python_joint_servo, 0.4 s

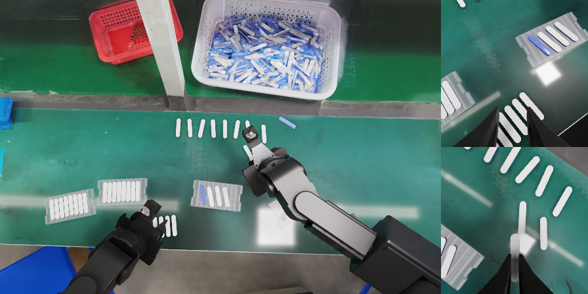R joints -47 15 61 -77 -44 -24 69, 538 -44 66, 37 16 -91, 43 -90 1, 7. L joints 39 -51 -68 101 58 7 -37, 439 192 66, 48 -41 -77, -65 -76 0, 28. Camera 354 59 896, 28 -3 -96, -10 -99 0
right.servo_j([-0.814, 0.264, 1.058, -1.338, -0.777, -0.425, 1.204])
right.gripper.move(0.007)
left.servo_j([0.688, -0.897, -1.195, 1.754, 1.018, 0.115, -0.644])
left.gripper.move(0.028)

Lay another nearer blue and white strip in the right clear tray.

right.servo_j([-0.722, 0.396, 1.022, -1.566, -0.735, -0.577, 1.262])
right.gripper.move(0.004)
